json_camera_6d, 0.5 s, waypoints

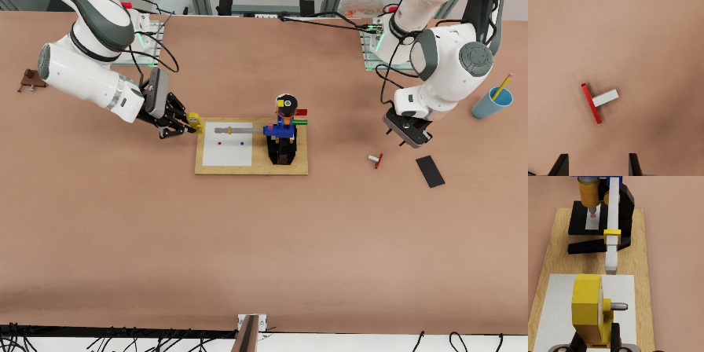R -210 -143 817, 64 24 73, 0 95 -32, 22. L 414 -122 890, -2 32 95, -65 -72 23, 50. Camera 936, 0 -32 -95
{"right": {"position": [-0.210, -0.143, 0.817], "rotation": [0.765, -0.207, -0.610, 0.003, 0.948, -0.318], "gripper": 0.022}, "left": {"position": [0.414, -0.122, 0.890], "rotation": [-0.760, 0.612, -0.219, -0.650, -0.724, 0.232], "gripper": 0.050}}

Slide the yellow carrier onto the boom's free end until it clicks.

{"right": {"position": [-0.188, -0.139, 0.810], "rotation": [0.765, -0.189, -0.616, -0.023, 0.948, -0.319], "gripper": 0.000}, "left": {"position": [0.414, -0.122, 0.890], "rotation": [-0.760, 0.612, -0.219, -0.650, -0.724, 0.232], "gripper": 0.050}}
